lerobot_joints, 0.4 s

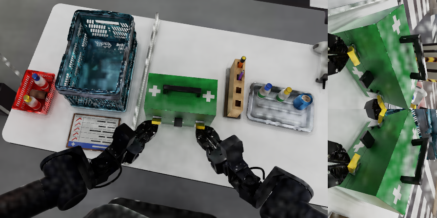R joints -20 -52 74 -102 -44 -3 -20, 386 -84 68, 69 52 -50, 61 -80 0, 0. L joints -3 44 -53 -105 34 6 18, 382 71 67, 72 -47 -50, -55 -84 0, 0. Camera 149 3 913, 33 5 -94, 15 -99 0
{"right_j1.pos": -19.9, "right_j2.pos": -51.8, "right_j3.pos": 73.7, "right_j4.pos": -102.4, "right_j5.pos": -43.9, "right_j6.pos": -3.0, "right_j7.pos": -19.9, "right_grip.pos": 0, "left_j1.pos": -2.5, "left_j2.pos": 44.3, "left_j3.pos": -52.9, "left_j4.pos": -105.3, "left_j5.pos": 34.2, "left_j6.pos": 5.8, "left_j7.pos": 18.2, "left_grip.pos": 0}

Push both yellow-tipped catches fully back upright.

{"right_j1.pos": -19.9, "right_j2.pos": -51.6, "right_j3.pos": 73.6, "right_j4.pos": -102.4, "right_j5.pos": -43.8, "right_j6.pos": -3.0, "right_j7.pos": -20.2, "right_grip.pos": 0, "left_j1.pos": -2.6, "left_j2.pos": 44.3, "left_j3.pos": -52.8, "left_j4.pos": -105.3, "left_j5.pos": 34.5, "left_j6.pos": 5.8, "left_j7.pos": 18.0, "left_grip.pos": 0}
